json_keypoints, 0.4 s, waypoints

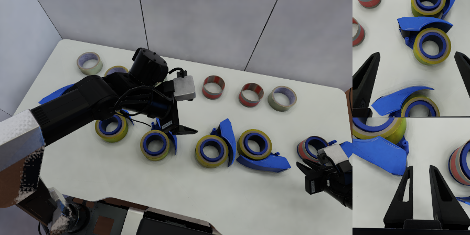R 289 -312 97, 60 36 -71, 55 -84 4, 21. L 314 26 208, 25 -73 -63, -95 -32 0, 91. Camera 77 8 690, 41 10 -91, 23 -97 0
{"right": {"points": [217.3, -355.8, 181.9, 278.2, -295.0, 95.9, 300.7, -329.2, 97.3]}, "left": {"points": [284.1, 113.7, 284.2, 261.7, 7.9, 208.1, 366.6, 43.8, 208.1]}}

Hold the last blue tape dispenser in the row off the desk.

{"right": {"points": [202.5, -333.4, 182.8, 287.9, -308.9, 99.7, 291.9, -349.4, 101.8]}, "left": {"points": [284.0, 113.5, 284.3, 261.5, 7.6, 208.2, 366.9, 43.8, 208.3]}}
